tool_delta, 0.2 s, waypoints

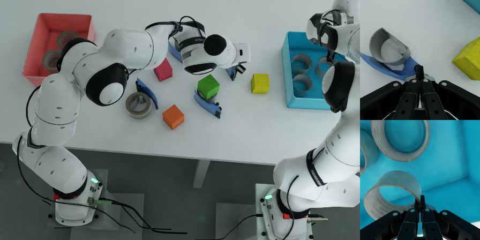R 634 1100 760, 21 97 -10, 42 0 91, 5. L 245 1123 739, 38 86 35, 69 -1 -73, 0. Camera 1195, 1 92 40, 100 -1 0

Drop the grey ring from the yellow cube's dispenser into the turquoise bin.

R499497498499500501495 L493498505500498500499
